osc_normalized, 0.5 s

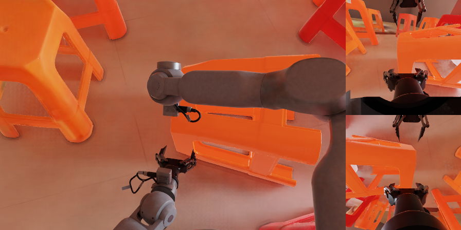R 638 -127 341, 42 -30 -86, 35 93 -15, 96. L 489 -72 187, 75 -37 -55, -36 -92 13, 96. Camera 124 26 1251, 42 -8 -90, -19 -98 0

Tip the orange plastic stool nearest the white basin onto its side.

[-0.089, -0.051, 0.179, 0.000, 0.000, 0.000, -1.00, -0.044, 0.081, 0.262, -0.005, -0.003, 0.000, -1.00]
